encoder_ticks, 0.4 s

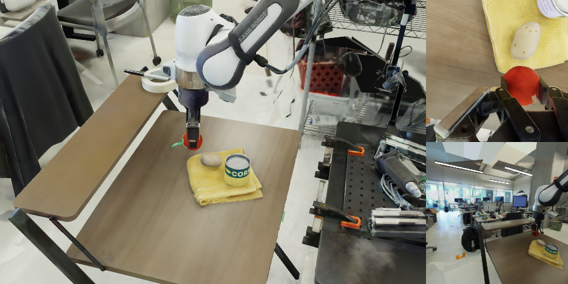R joints -5 48 5 -93 -6 143 -17, 690 -6 101, 3 2 -100, -33 94 1, 41. Camera 326 907 812, 26 -76 -59, -95 -32 0
1990,2596,2100,990,1985,3678,1859,41

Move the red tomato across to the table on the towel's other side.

2034,2616,2129,1019,1939,3644,1782,0
